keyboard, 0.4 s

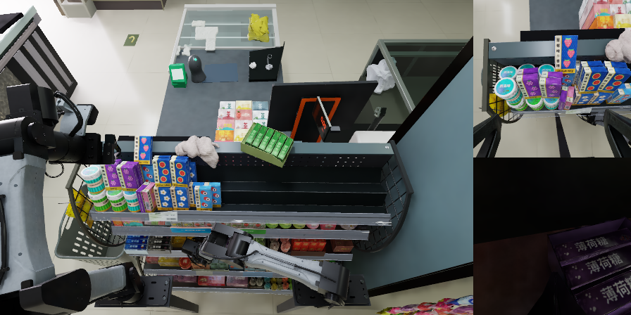R -91 1147 362, 24 56 79, 97 -6 -25, 0. L -351 513 356, 1 86 51, 100 0 -1, 98. Camera 825, -1 84 54, 100 2 0

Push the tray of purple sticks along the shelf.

R> d11
